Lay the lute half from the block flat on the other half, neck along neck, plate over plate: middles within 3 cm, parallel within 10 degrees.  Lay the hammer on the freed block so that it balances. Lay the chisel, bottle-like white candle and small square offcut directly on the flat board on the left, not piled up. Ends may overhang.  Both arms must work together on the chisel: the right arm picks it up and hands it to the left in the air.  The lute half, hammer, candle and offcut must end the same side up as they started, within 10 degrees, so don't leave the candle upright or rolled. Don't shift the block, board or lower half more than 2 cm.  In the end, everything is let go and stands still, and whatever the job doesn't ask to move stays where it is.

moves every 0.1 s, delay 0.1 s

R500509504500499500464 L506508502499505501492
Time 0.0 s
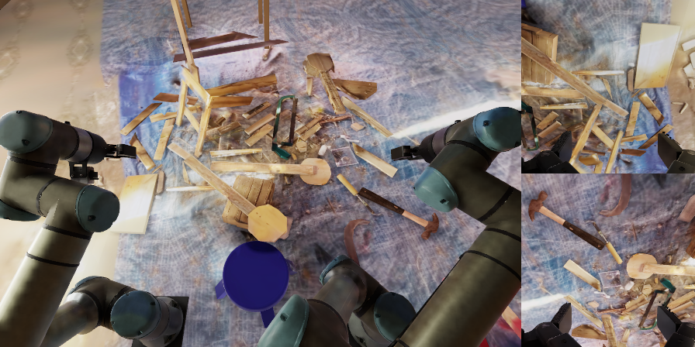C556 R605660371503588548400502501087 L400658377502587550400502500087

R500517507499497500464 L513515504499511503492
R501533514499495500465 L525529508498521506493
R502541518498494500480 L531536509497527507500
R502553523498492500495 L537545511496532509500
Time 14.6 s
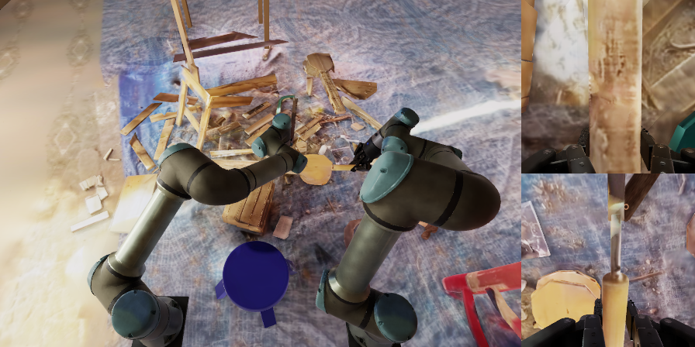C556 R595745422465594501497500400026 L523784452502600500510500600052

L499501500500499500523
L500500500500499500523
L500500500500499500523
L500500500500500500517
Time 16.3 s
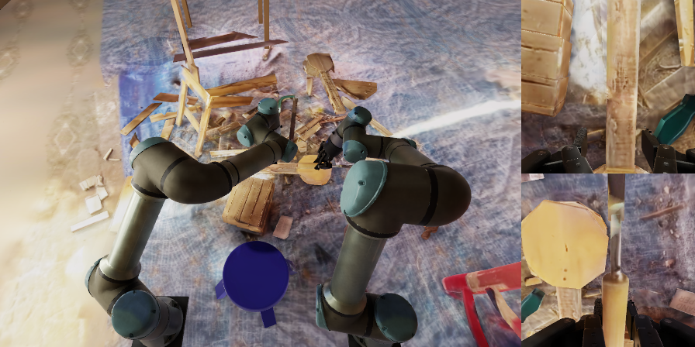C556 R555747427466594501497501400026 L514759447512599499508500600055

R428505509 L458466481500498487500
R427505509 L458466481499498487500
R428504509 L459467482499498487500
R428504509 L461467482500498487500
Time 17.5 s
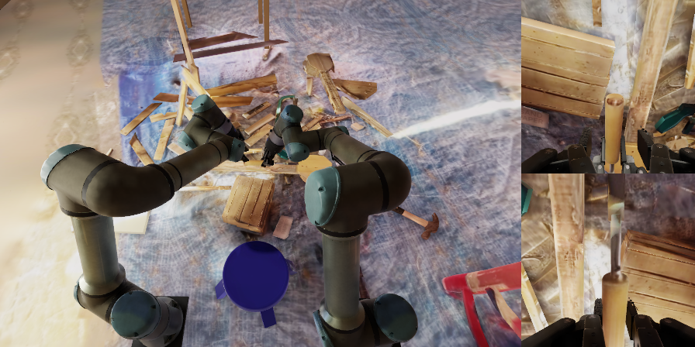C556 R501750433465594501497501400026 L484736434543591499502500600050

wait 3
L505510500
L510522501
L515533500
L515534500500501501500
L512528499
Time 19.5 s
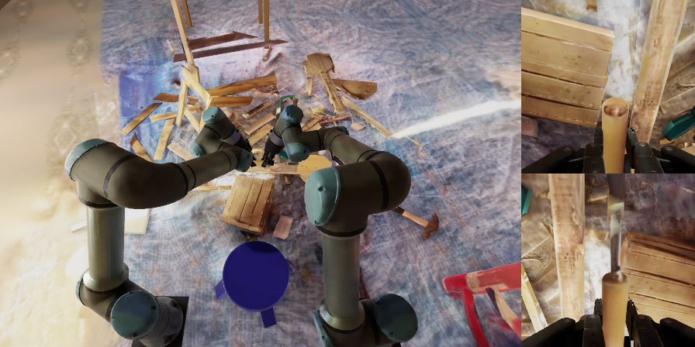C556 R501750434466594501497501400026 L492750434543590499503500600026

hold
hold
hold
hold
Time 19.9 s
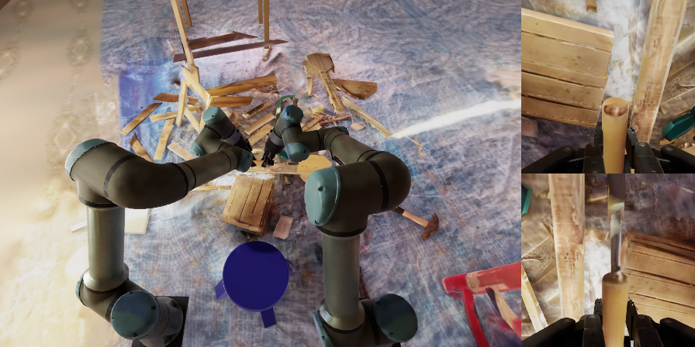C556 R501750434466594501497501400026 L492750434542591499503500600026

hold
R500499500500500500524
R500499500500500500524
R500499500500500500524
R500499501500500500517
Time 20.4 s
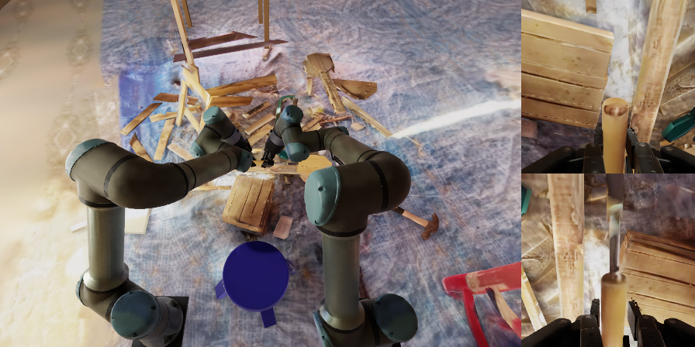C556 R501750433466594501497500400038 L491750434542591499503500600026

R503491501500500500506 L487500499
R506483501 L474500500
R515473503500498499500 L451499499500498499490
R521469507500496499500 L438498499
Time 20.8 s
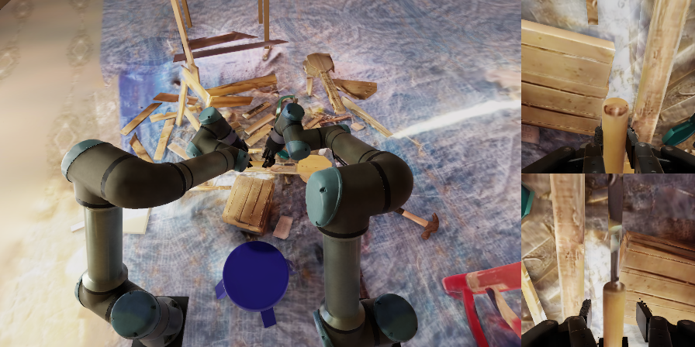C556 R502746433466594501498500400049 L485751434542591499503500600026

R535482518501490498500 L425499494500492499490
R543498526502485498500 L423501490500488500490
R549513533502481497500 L423503481500480500490
R548517533501481497500 L424504477501477500490
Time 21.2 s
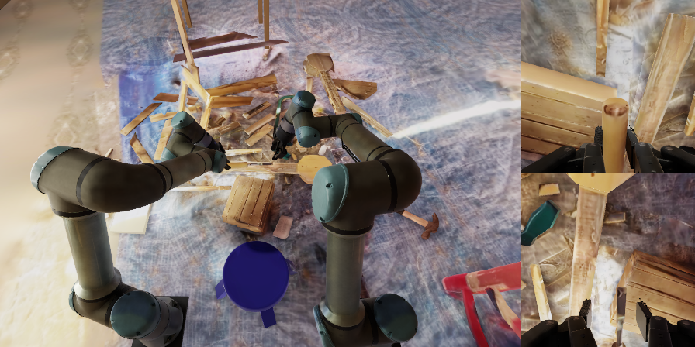C556 R514741440468595498511502401050 L460751432542591503492500600025

R549519533501481497500 L425504474501473500490
R549519533501481497500 L425504474501473500490
R549519533502480497500 L425505474500472500490
R548519533502480497500 L424505473500473500490
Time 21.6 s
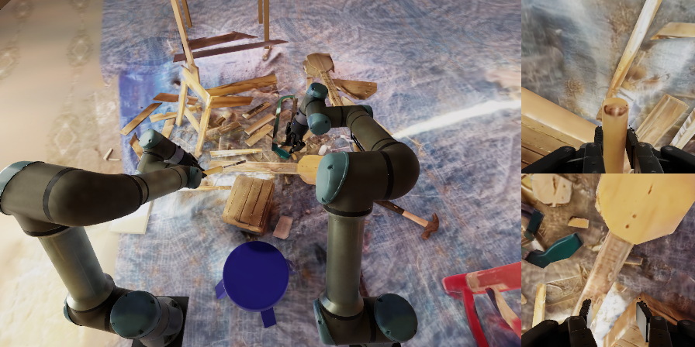C556 R534747453473596492538503407050 L429754421538591518457500590025

R549520532501480497500 L424506473500473500490
R549520533501481497500 L424505473500473500490
R549519533501481497500 L425506473501472500490
R548519533501481497500 L424505473501472500490
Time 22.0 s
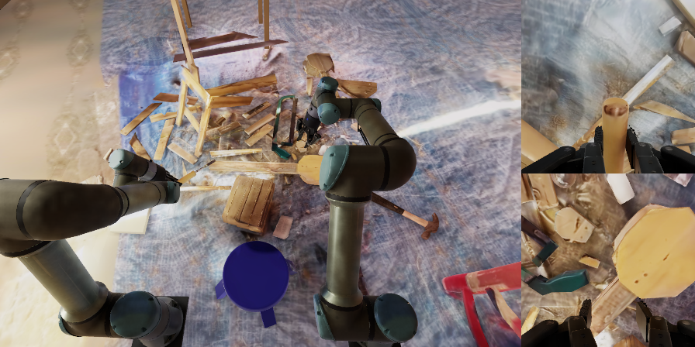C556 R549752464478597488557503418050 L405756413531591528432500574025

R548519532501480497500 L424506472501473500490
R548520532501481497500 L424505473500473500490
R549521532502481497500 L424506473500473500490
R548522532501481497500 L424505473500472500490
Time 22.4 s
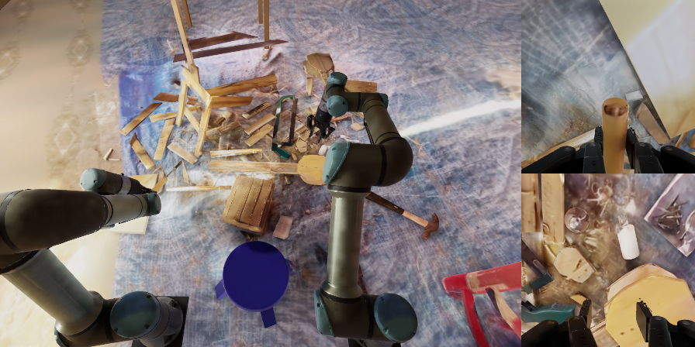C556 R566758475485598486575502434050 L378759403520591537412500547025

R540528525501483498500 L424506472500472500490
R532533519500486498500 L425507471500472500490
R519538507500492499500 L437520476500477500490
R511538503501495499500 L449532481500482500490
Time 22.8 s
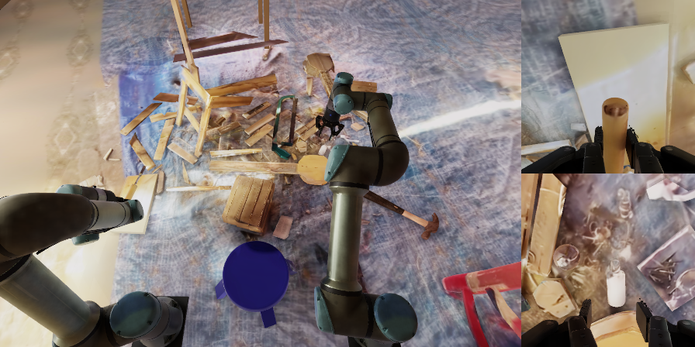C556 R579767484490598484587501450050 L351761394506591542401500514025

R503531497 L473535491500491500490
R501524497 L487529496500496500490
R501513498 L499515500
R501508499 L500506500
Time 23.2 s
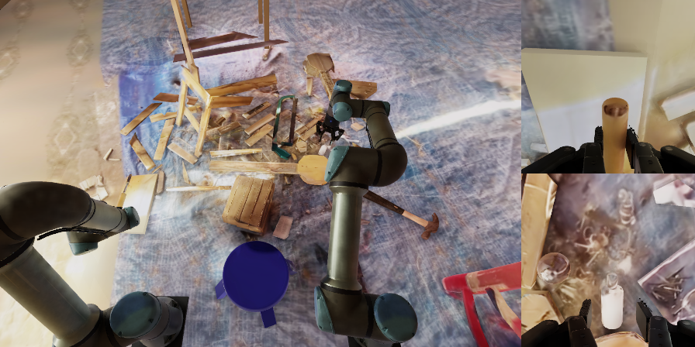C556 R581777484491598485588501453050 L341773390501591542400500502025

R501504500
R501503500
R501503499
R501503499
R501502500
hold
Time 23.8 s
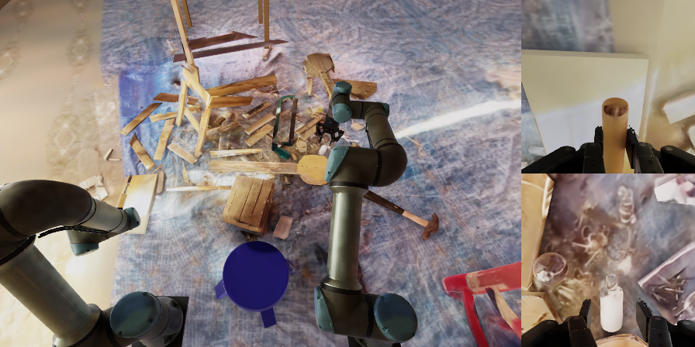C556 R581778484491598485588501453050 L341773390501591542400500502025

hold
hold
hold
R498509498499500500491 L500506500
R497517497499499500491 L499511500500499500490
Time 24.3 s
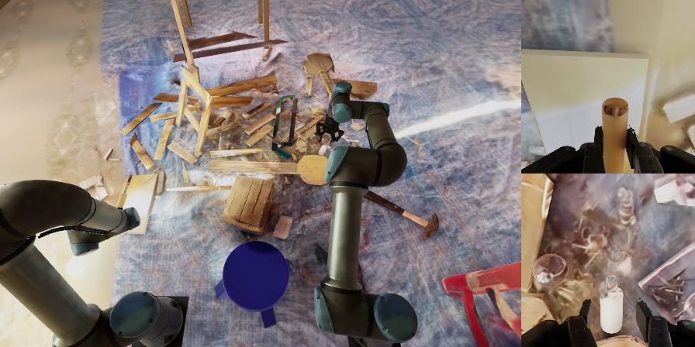C556 R581778484491598485588501453049 L341773390501591542400500502025

R496523496500499500491 L499516500
R496521498 L499516499500498500490
R498518499 L500514499
R499514501 L500511499
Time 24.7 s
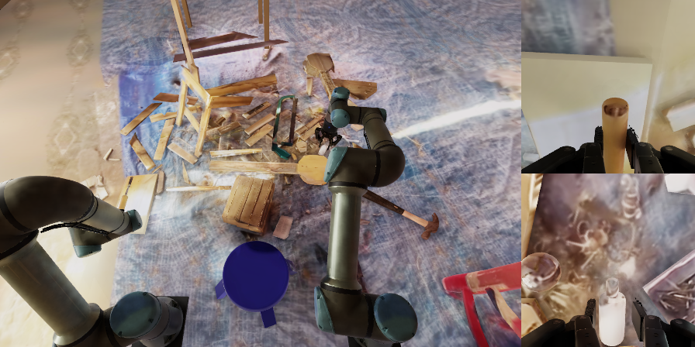C556 R580785482491598484588500453041 L341778390500591542400500501025

R499510500 L500509500
R499506500 L500508500
R499503501 L500507500
R499502501 L500505501
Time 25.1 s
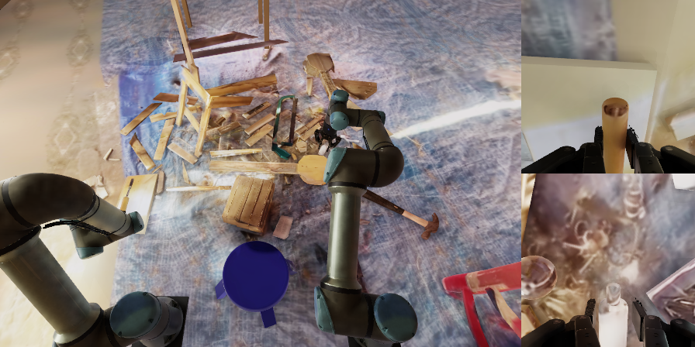C556 R580788482491598485588500453041 L341781390500591542400500500025

R499501501500500500460 L500503501
R499499501500500500460 L500502501
R499499501500500500460 L500501500500500500524
R499499500500500500473 L500501500500500500524
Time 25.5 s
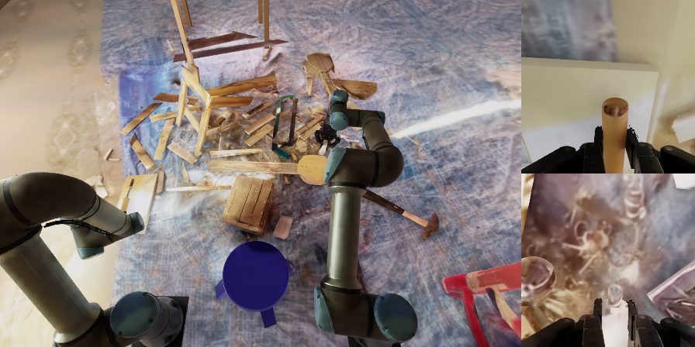C556 R580789483491598484588500453026 L341782390500591542400500500025

R499499500500500500473 L500501500500500500524
R499499500500500500474 L500500500500500500516
L500500500
hold
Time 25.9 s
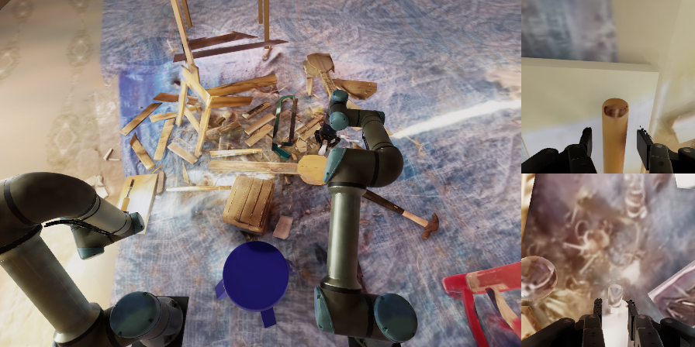C556 R580789483491598484588500453026 L341782390500591542400500500049

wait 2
R500491500 L500487500
R500483500 L500474500
R500468500 L509454504501503500500
R500460501 L520445506501506500500
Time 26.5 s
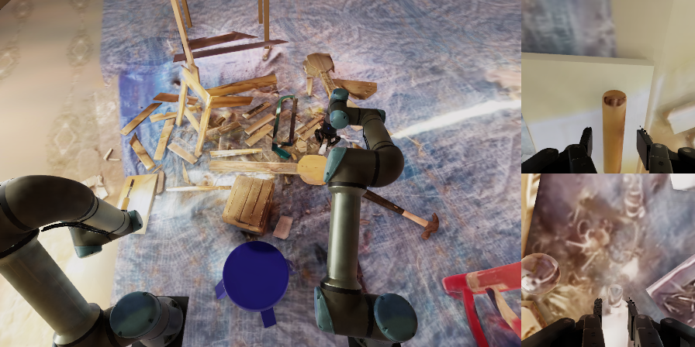C556 R580785482491598484588500453026 L341776390500591542400500501049

R496450498500502500490 L545452515501514499500
R491446495500504500490 L562468519501520498500
R477450486500509500490 L576483524502524498500
R467458480500513500490 L576484523503524498500
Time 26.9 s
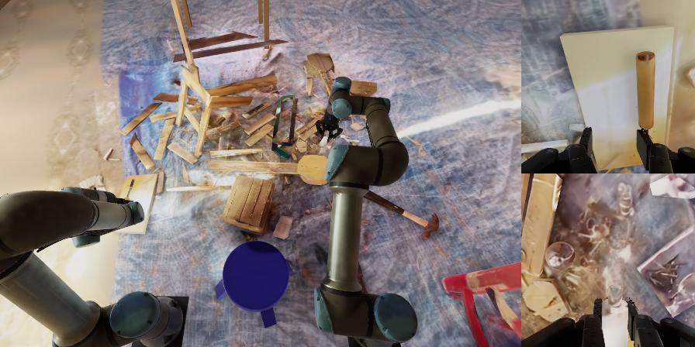C556 R578768481491598484587500450026 L357761395509590543402501518049

R456473473500517500490 L577485524502524498500
R453482472501519500490 L576485523502525498500
R450491469501519500490 L576484525502525498500
R450492470501520500490 L576485524502524498500
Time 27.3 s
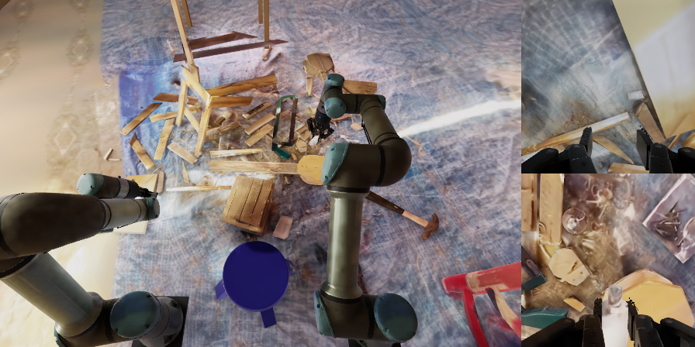C556 R563759472488598487575500433026 L385756403524589540412503547049

R450492470500520500490 L576484524502524497500
R450493470500520500490 L576485523502524497500
R449493469500520500490 L576484524503525498500
R449493469501520500490 L576486524502524498500
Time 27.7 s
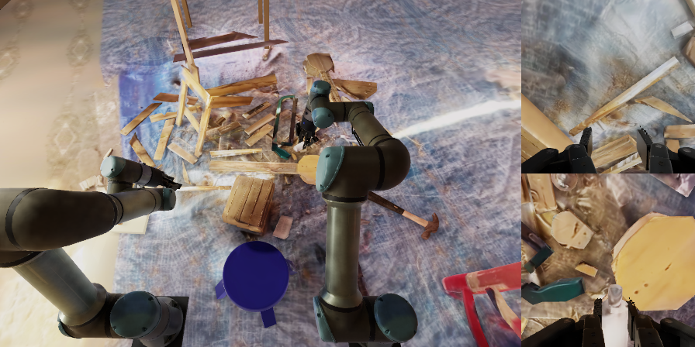C556 R545756461485598490556500417026 L412750412538586533430504571049

R449492469501520500490 L576486524502524498500
R450493469500519500490 L575486523502524498500
R450493469500519500490 L576486523502525498500
R450493469500520500490 L575486523502525498500
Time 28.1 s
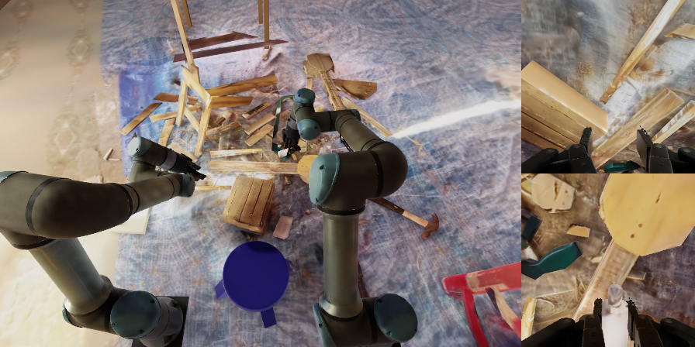C556 R526754450484598494534500406026 L439745421548585522455503589049

R451493470501520500490 L576487523502524498500
R452493471500519500490 L575487523502524498500
R459495475500516500490 L570488521502522498500
R465495478500514500490 L564488520501521498500
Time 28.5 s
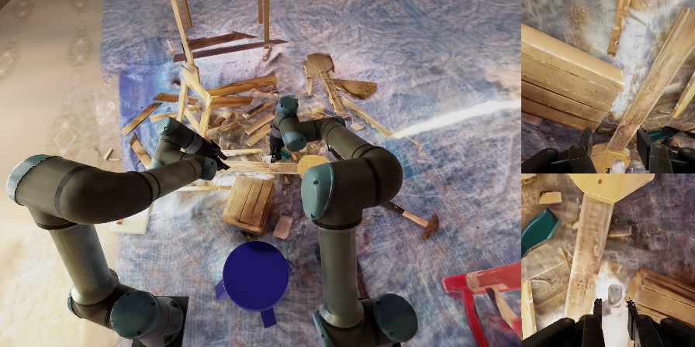C556 R509752439483598498510500401026 L466740429555583509483501599049

R476497485501510500490 L547492513501515499500
R483497489501507500490 L534494510501511499500
R492498496 L514499503500505499500
R497499498 L506500502
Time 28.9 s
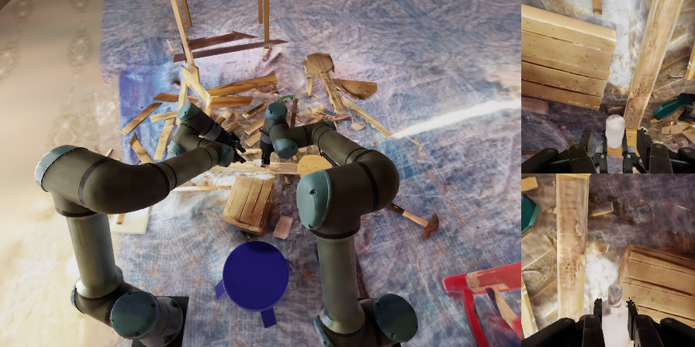C556 R500751434483598500498500400026 L483736434557582500501500600049

hold
hold
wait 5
L507510501
L514521501500501500500
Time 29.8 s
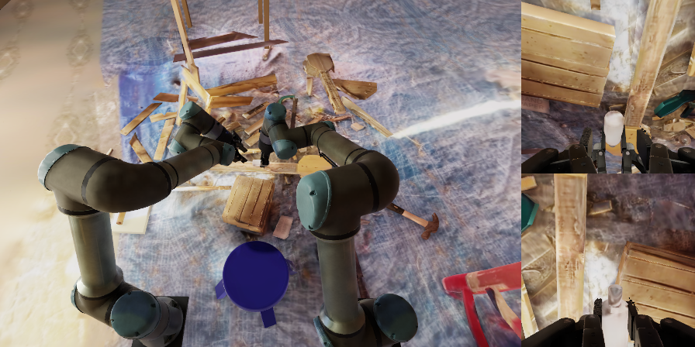C556 R500751434483598501497500400026 L483737434558582498502500600049

L521529501
L521530501500502501500
L518524501
L515518500
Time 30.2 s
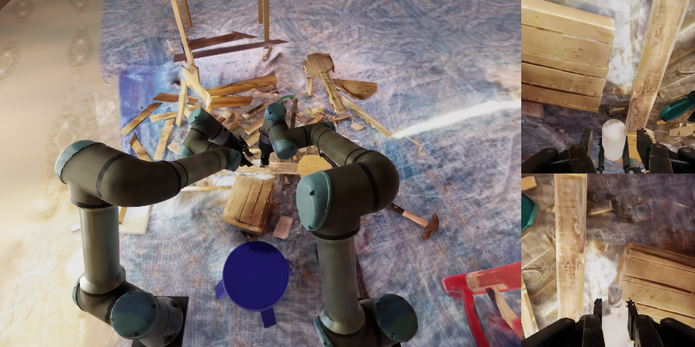C556 R500751434483598501497500400026 L490748434557582497504500600049

L509510500
L505506500
L501503500
hold
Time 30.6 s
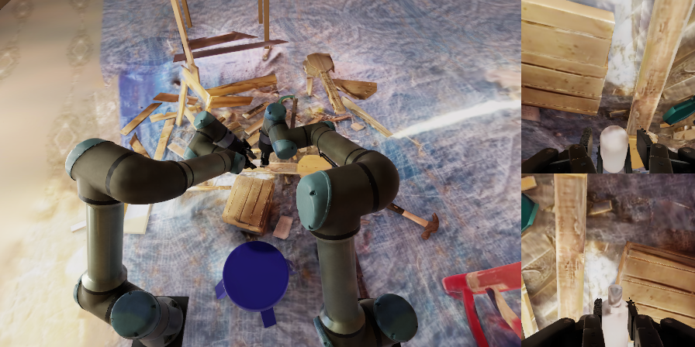C556 R500751434483598501497500400026 L493750434557582497504500600049

L501501499501500500460
L500500499500500500460
L500501499500500500460
L500499500500500500468
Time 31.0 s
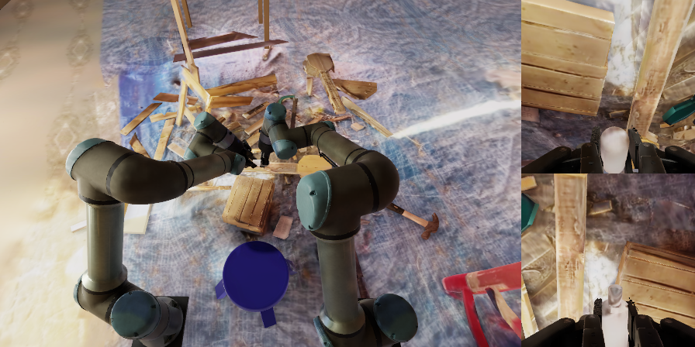C556 R500751434483598501497500400026 L493751434557582498504500600029

L501499500500500499473
L500500500500500499473
L500500500500500500473
hold
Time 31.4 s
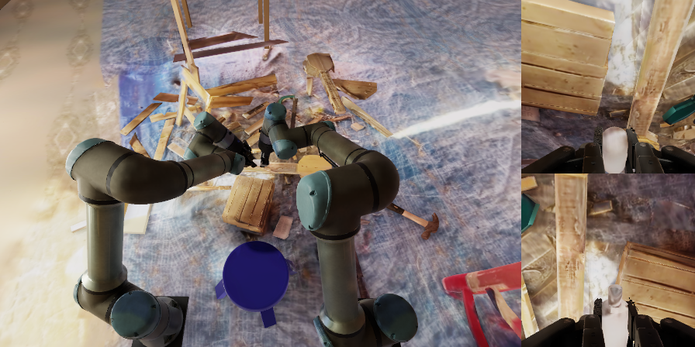C556 R500751434483599501497501400026 L493750434557582497504500600026

hold
hold
hold
R500500500500500500539
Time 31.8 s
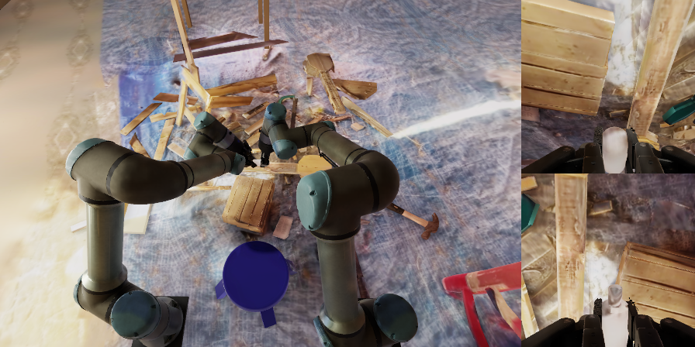C556 R500751434483599501497501400026 L493750434557582498504500600026

R500500500500500500539
R500500500500500500539
R500500500500500500531
R502488500500500500519 L491499500
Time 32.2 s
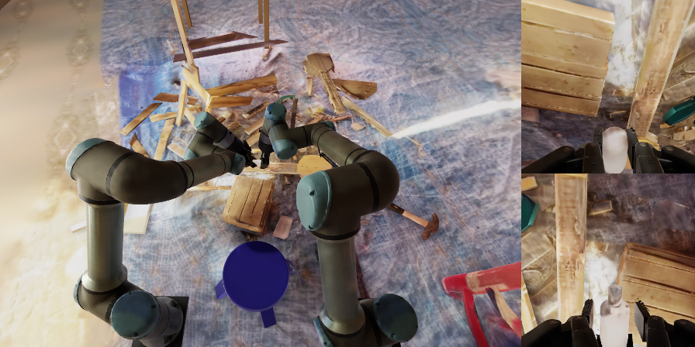C556 R500751434483599501497501400051 L492751434557582498504500600026

R504476500500500500507 L482499501
R521468508500502502500 L464499501
R536470517501504503500 L454500502
R554486529502508504500 L442500499
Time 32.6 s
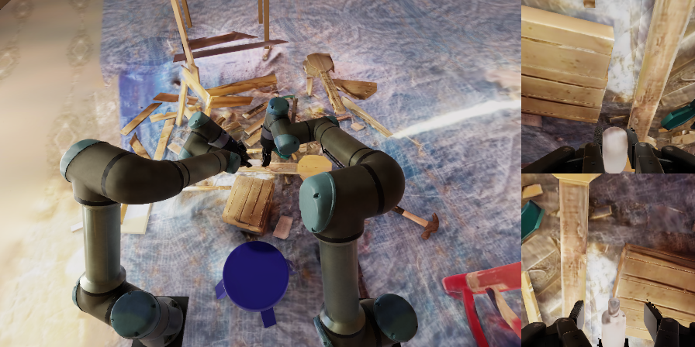C556 R504743435482598501496500400064 L485751435557582497504500600026

R560501533503510505500 L438501497
R566512537503511506500 L435502491
R566515536502510506500 L435504488
R566515537502510505500 L436505484
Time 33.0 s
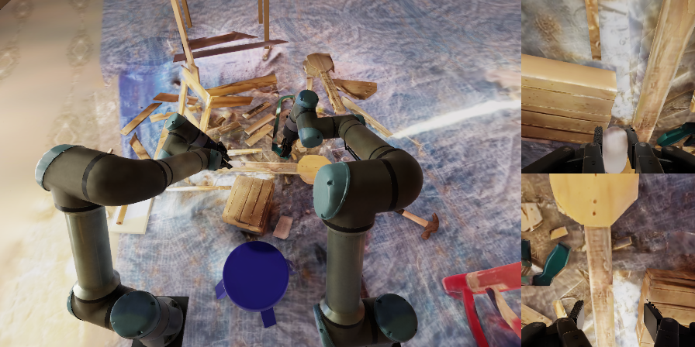C556 R526743446476597507484503401064 L463751433557582497504500600026

R566515536502510505500 L437505482
R566514537503511505500 L438505480500499499490
R566514537503511506500 L438505479
R566514538503511506500 L437506480
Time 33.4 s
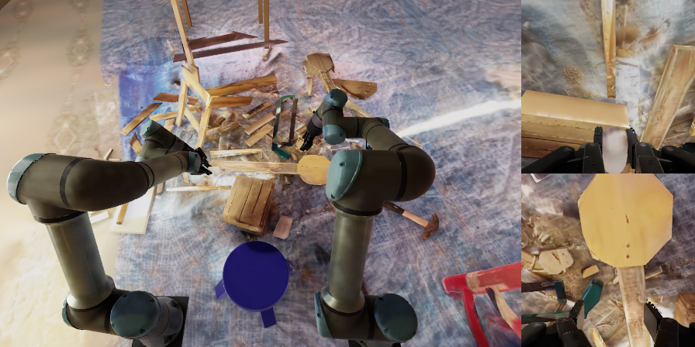C556 R549748459471595513471504404064 L440753427557582498504500600026

R566514538502510506500 L437506480
R566514537502510505500 L437506480500499500490
R566515537502510505500 L438506479
R566515536502511505500 L438506479
